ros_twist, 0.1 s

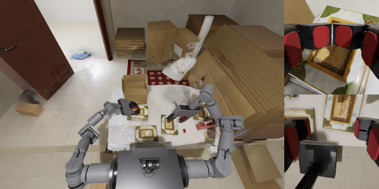R 416 -297 259, 13 16 -98, 2 -99 -15, 106. L 657 44 107, 35 -62 -71, -93 -30 -20, 1. Camera -81 49 1256, 64 -4 -77, -4 -100 2

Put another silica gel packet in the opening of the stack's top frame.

right_twist: {linear: {x: 0.000, y: 0.000, z: 0.000}, angular: {x: 0.00, y: 0.00, z: 0.00}}
right_gripper: {position: 0.106}
left_twist: {linear: {x: 0.020, y: 0.014, z: -0.048}, angular: {x: 0.00, y: 0.00, z: 0.00}}
left_gripper: {position: 0.000}
